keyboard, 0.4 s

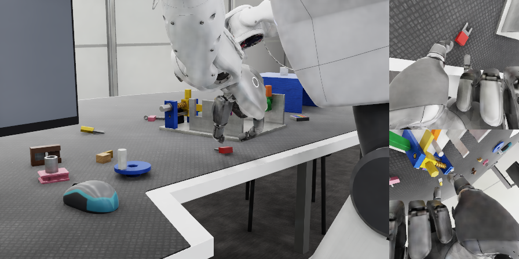R -19 120 1279, -30 87 -40, 79 0 -61, 30, tips -52 -77 196, -49 -114 196, -28 -79 94, -8 -80 88, 11 -86 81. L 74 208 953, -26 76 60, 92 0 40, 34, tips -51 77 191, -49 122 192, -26 85 90, -5 87 85, 13 92 75. Camera 251, 0 20 98, 100 0 0

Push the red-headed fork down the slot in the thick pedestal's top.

L> a1 f8 w7 z3
